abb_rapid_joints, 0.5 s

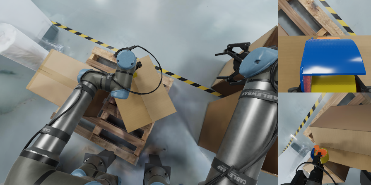R joints -109 -108 -67 -99 133 42, 590 -356 815, 17 65 -74, -85 -28 -44, 87. L joints -96 -109 -98 -50 98 -36, 630 37 572, 26 11 -96, 51 -86 4, 70. Camera 335 -105 1322, 21 9 -97, 13 -99 -6
T_ROB_R: MoveAbsJ [-109.4,-108.2,-67.4,-99.3,133.3,42.0], vmax, fine, tool0;
T_ROB_R: g_MoveTo 87.4;
T_ROB_L: MoveAbsJ [-95.8,-109.1,-98.3,-50.3,97.5,-36.4], vmax, fine, tool0;
T_ROB_L: g_MoveTo 70.1;

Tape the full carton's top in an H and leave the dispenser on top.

T_ROB_L: MoveAbsJ [-96.1,-111.1,-97.4,-49.3,100.1,-36.1], vmax, fine, tool0;
T_ROB_L: g_MoveTo 29.8;
